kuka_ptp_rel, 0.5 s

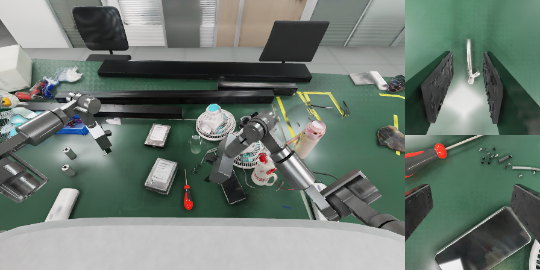R joints 141 -89 -130 -77 45 97 -28, 448 -34 111, 11 35 -93, 96 -27 1, 74. L joints -130 -72 134 -58 -38 83 24, 609 471 33, 0 0 -100, -74 -68 0, 26. Torso joints 303. Base. Head 0 52. Camera 59 2 821, 63 0 -77, 1 -100 1

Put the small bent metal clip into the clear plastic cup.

R: GRIP(72.1)
L: PTP_REL {A1 0.39, A2 -1.39, A3 -0.30, A4 3.70, A5 0.88, A6 -2.73, A7 -0.75}
L: GRIP(21.0)
